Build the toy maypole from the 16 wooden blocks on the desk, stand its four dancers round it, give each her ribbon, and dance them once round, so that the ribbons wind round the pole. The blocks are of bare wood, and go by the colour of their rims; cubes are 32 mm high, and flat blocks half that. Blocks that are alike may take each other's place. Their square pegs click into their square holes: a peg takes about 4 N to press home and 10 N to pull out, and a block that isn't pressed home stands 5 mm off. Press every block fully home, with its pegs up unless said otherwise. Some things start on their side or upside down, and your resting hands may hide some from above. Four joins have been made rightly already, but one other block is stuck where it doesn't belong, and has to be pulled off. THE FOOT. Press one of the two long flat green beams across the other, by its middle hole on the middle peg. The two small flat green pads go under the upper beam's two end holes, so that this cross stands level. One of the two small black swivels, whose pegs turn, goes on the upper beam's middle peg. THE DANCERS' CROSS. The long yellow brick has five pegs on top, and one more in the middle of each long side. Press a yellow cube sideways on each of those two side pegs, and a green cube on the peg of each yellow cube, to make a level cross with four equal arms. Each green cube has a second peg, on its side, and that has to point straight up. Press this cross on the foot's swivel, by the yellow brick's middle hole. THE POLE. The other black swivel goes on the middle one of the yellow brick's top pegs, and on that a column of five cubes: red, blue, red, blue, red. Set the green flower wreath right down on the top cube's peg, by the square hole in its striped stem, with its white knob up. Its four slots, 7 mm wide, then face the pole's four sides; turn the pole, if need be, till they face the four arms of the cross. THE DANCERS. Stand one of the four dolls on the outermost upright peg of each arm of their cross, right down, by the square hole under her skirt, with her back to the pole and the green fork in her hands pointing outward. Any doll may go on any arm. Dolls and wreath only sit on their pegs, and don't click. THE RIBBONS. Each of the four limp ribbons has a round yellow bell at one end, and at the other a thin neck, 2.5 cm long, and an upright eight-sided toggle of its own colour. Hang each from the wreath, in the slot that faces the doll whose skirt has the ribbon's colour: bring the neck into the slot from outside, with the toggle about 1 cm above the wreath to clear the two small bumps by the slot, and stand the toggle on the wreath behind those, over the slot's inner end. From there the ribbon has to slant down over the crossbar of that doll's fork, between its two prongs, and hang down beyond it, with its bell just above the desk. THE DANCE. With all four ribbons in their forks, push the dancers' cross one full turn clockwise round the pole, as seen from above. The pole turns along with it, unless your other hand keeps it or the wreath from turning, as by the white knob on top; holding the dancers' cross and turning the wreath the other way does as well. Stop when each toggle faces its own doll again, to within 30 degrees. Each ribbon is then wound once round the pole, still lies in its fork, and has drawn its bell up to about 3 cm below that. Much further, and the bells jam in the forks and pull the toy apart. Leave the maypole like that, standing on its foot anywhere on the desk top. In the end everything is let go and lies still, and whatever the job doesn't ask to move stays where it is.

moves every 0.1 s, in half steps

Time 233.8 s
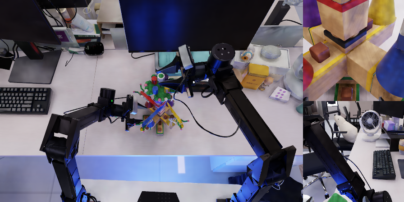C565 R496645335401501485485503599039 L485723335594535500500500400058

hold
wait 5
R527498497500508500500 L478492501500500500487
R554496495500518500500 L458486501502500501487
R596488494500532500513 L431460499501500494492
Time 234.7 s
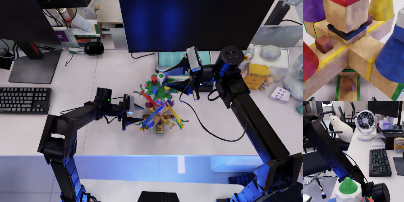C565 R504644333400501492492503600042 L480722336594535501501500400046

R624484494500542500513 L416438497502502489500
R597488497500534500509 L416418492501504482500
R558494500500522500500 L425412486499504478500
R521504503497510501500 L452432483497504482500
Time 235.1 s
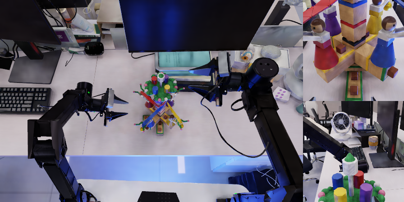C565 R520641331401501511511502599054 L464707337597526502501502400046

R508506507 L471456485496504486500
R500504507 L488484488497502494500
R500502504 L498492492
R500504504 L499496497
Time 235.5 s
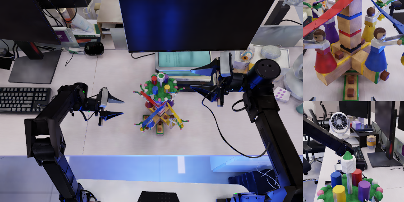C565 R521641332401501512512502599054 L462704335597522500500501400046

R500504504 L499496497
R500502504 L499496497
L501496498
L501496498
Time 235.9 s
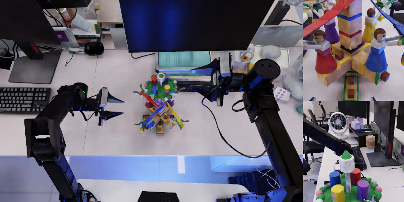C565 R521641332401501513513503599054 L462704335598522500500501400046

hold
hold
hold
hold
